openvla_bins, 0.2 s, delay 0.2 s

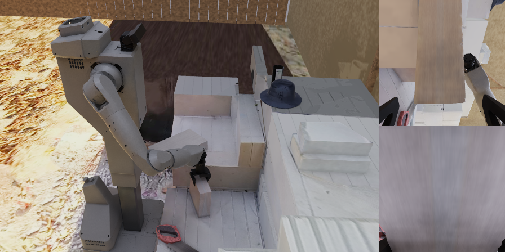R 67 349 2036, 1 90 43, 97 -11 22, 73. L -300 148 2237, 96 13 -24, -2 -84 -54, 90. Camera 1608, 0 -83 -56

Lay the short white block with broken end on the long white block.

129 120 124 129 130 127 91 128 128 128 128 128 128 255
